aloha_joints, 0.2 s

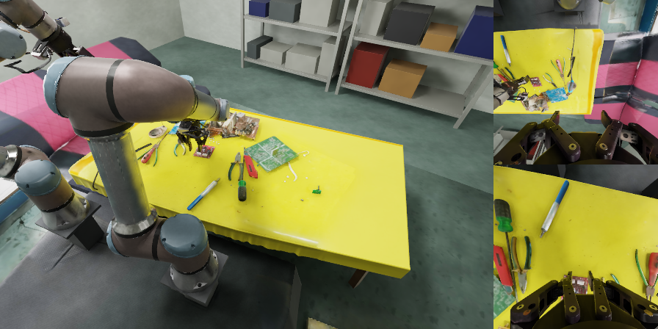R joints 104 -81 116 -125 -90 0, 440 -33 85, 0 0 -100, -26 97 0, 37. L joints 71 -127 112 -103 -82 -16, 373 331 414, 48 -2 -87, 1 100 -2, 88. Camera -277 -577 823, 67 28 -69, 38 -92 0
[1.238, -2.215, 1.961, -1.796, -1.431, -0.280, 1.00, 1.816, -1.405, 2.029, -2.186, -1.566, -0.006, 0.42]

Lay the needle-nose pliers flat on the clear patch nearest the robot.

[1.238, -2.215, 1.961, -1.796, -1.431, -0.280, 1.00, 1.959, -1.130, 1.746, -2.178, -1.567, -0.079, 0.42]
